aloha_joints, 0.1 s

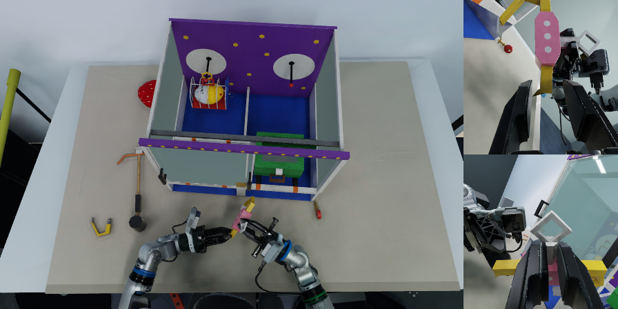R joints -8 -29 18 -18 13 -23 35, 249 -30 157, 49 84 25, 69 -55 47, 13. L joints -12 43 -3 -13 -84 51 -35, 232 11 113, 14 -99 6, -56 -3 83, 31. Camera 75 -10 1044, 39 1 -92, -2 -100 -1
[-0.213, 0.749, -0.052, -0.229, -1.462, 0.888, -0.606, 0.38, -0.139, -0.512, 0.312, -0.306, 0.233, -0.400, 0.611, 0.15]

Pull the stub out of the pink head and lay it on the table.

[-0.234, 0.717, -0.074, -0.235, -1.470, 0.892, -0.557, 0.36, -0.139, -0.512, 0.312, -0.306, 0.233, -0.400, 0.610, 0.00]
